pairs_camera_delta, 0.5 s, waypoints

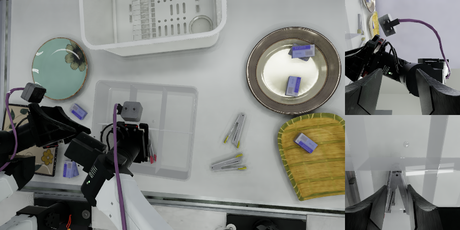R -84 72 692, 23 -41 88, 97 7 -22, 31. L -219 34 573, 91 -37 -18, -21 -4 -98, 51. Camera 707, -20 -2 -98

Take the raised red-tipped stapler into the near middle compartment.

R: position x=+2 y=+1 z=+11 rotation rx=-0.1 ry=-0.5 rz=-0.2 grip=+20 | L: position x=+0 y=+0 z=+0 rotation rx=+0.2 ry=-0.4 rz=-0.1 grip=-1
